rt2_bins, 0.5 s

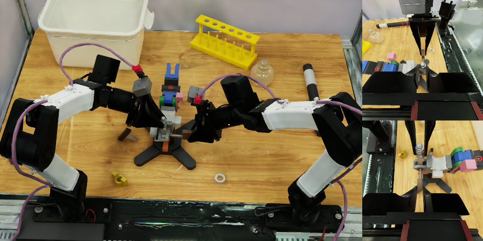R 191 -5 119, 8 88 -46, 100 -8 1, 12. L 198 78 171, -8 -96 -27, -100 8 0, 16. Camera -668 0 1199, 64 2 -77, 3 -100 0

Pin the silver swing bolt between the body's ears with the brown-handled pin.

0 128 128 128 128 128 128 255 128 128 128 128 128 128 255
